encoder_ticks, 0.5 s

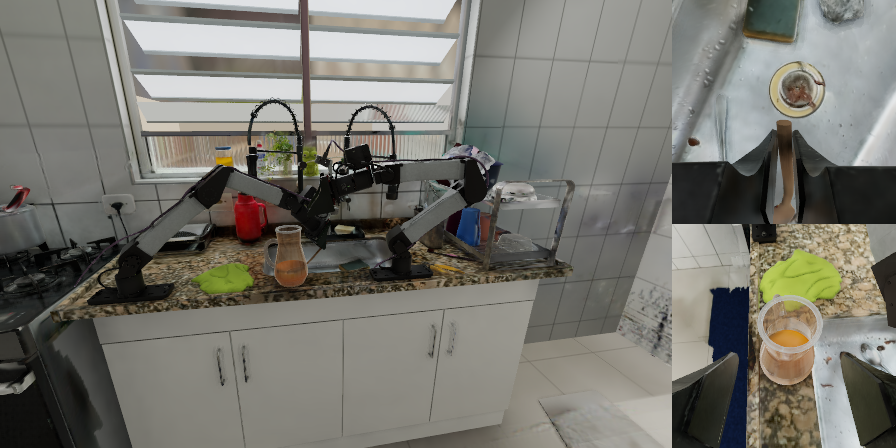R joints 79 39 36 -13 -7 0, 37 -114 367, 7 96 -28, 100 -8 -3, 87. L joints -68 143 116 -20 -4 -3, 241 -172 163, 32 -62 -72, -89 -46 -1, 12. Camera -793 -54 578, 94 -15 -30, -16 -99 0
2941,2495,2460,1899,1970,2043,87,1272,3672,3373,1823,2002,2010,12

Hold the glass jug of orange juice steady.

2929,2482,2461,1891,1949,2021,87,1281,3833,3466,1856,1989,1990,0
